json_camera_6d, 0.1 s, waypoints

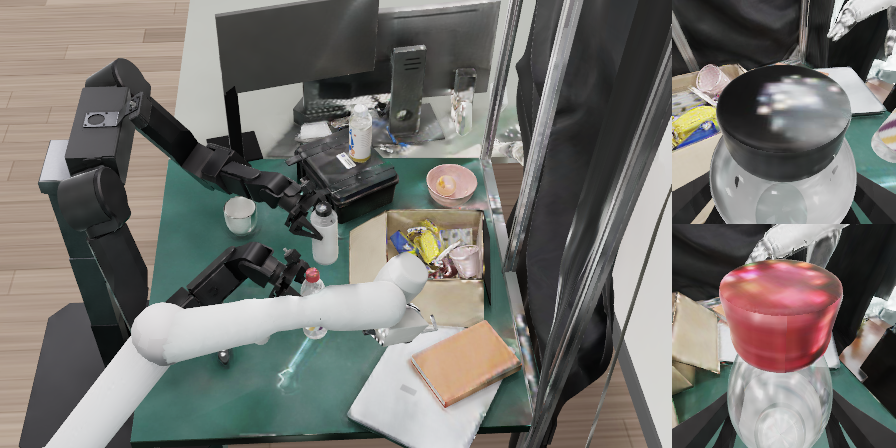R -53 171 1978, 85 53 -2, -41 64 -64, 59. L -25 10 2124, 79 61 -11, -55 61 -58, 65. Camera 1769, 0 -69 -72
{"right": {"position": [-0.053, 0.171, 1.978], "rotation": [0.325, -0.555, -0.765, -0.414, 0.644, -0.643], "gripper": 0.059}, "left": {"position": [-0.025, 0.010, 2.124], "rotation": [0.285, -0.512, -0.810, -0.546, 0.608, -0.576], "gripper": 0.065}}

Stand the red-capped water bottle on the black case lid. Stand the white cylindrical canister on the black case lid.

{"right": {"position": [-0.057, 0.134, 1.998], "rotation": [0.315, -0.539, -0.781, -0.442, 0.645, -0.624], "gripper": 0.030}, "left": {"position": [-0.041, -0.016, 2.143], "rotation": [0.303, -0.538, -0.787, -0.464, 0.638, -0.615], "gripper": 0.030}}
